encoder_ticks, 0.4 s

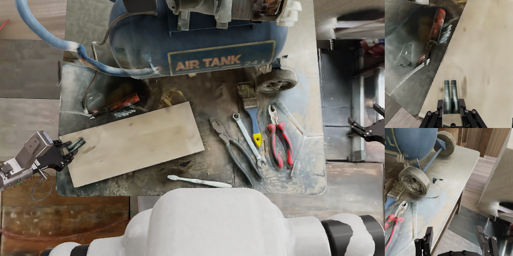R joints -40 16 62 -117 9 23 72, 263 -448 160, 77 31 -56, 37 -93 0, 70. L joints 50 48 -30 -106 -16 5 -61, 269 347 49, 37 -60 -71, -85 -53 0, 25. Camera 104 15 1100, 18 -2 -98, -10 -99 0
1592,2228,2755,711,2156,2315,2872,70,2614,2599,1702,838,1869,2103,1359,25

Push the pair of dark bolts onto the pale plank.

1592,2228,2755,711,2156,2315,2872,70,2613,2610,1732,864,1865,2078,1385,0
